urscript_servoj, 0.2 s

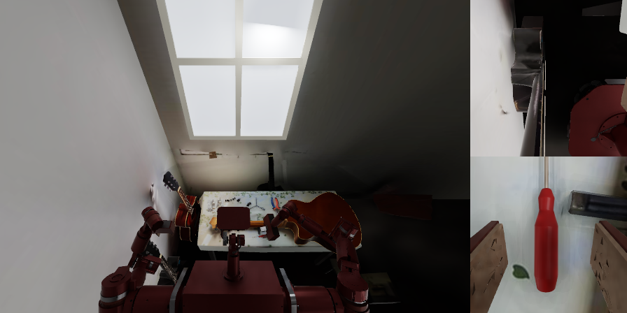R joints 6 63 25 -83 68 78 -51, 399 -196 48, -3 30 -95, 99 14 1, 40. L joints 0 76 -66 -111 -43 139 -45, 343 410 183, 2 0 -100, 0 -100 0, 74. Camera -63 -9 1254, 70 1 -71, 0 -100 0
servoj([0.1045, 1.0988, 0.4326, -1.4469, 1.1887, 1.3530, -0.8988]) # right
rq_move(117) # right
servoj([0.0073, 1.3256, -1.1478, -1.9302, -0.7502, 2.4302, -0.7881]) # left
rq_move(0) # left

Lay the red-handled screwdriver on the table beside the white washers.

servoj([0.0889, 1.1001, 0.4284, -1.4346, 1.1773, 1.3339, -0.9060]) # right
rq_move(122) # right
